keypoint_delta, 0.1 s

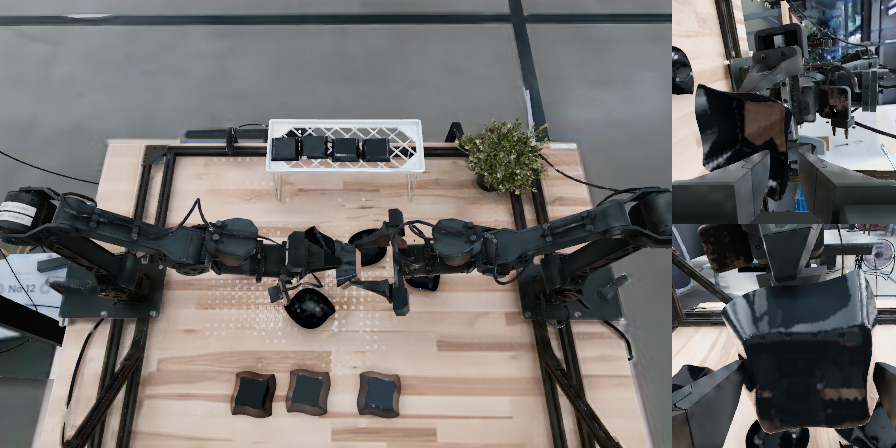R 39 823 291, -98 22 0, 0 1 100, 69. L -3 789 282, 98 20 2, 20 -97 -12, 21. Camera 1049, 0 91 41, 100 0 0

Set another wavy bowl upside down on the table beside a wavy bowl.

R514499495503506509501509484 L481496501501501502497509501
